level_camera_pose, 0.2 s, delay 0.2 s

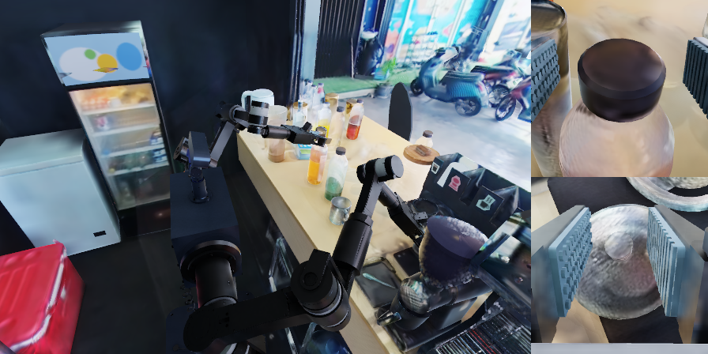R 519 683 591, 70 71 -9, -14 0 -99, 29. L 237 528 1016, 77 35 53, 56 0 -83, 63. Base. Camera 753, 0 58 81, 100 0 0
R630671398570571491486500401029 L559632504577535553556500417063 B500500500

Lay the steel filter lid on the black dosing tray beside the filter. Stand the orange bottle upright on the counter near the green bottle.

R625660398573568491488500401034 L555626502575540552557500418084
